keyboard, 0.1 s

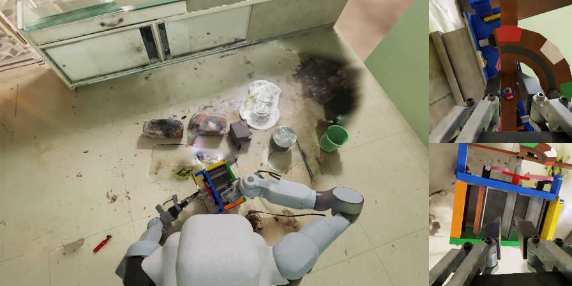R 87 1241 278, -26 95 16, -61 -29 74, 19. L -75 1387 296, 77 -7 63, 11 -96 -24, 20. Camera 1509, 2 91 41, 100 -2 0

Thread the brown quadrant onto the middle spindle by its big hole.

L> d3 w1 x15
